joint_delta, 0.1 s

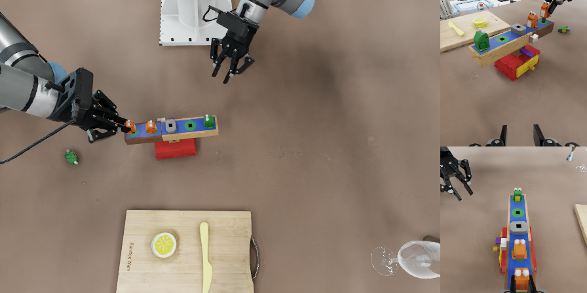R joints 48 -64 77 -20 139 -8, 501 -187 141, -4 67 -75, 100 7 0, 18. L joints -6 -110 -103 -133 -62 -41, 317 64 88, 54 -42 -73, -61 -79 0, 38. Camera 848 10 803, -39 5 -92, 5 100 4

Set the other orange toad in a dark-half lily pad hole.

R499501497503499500482 L500500500500500500499
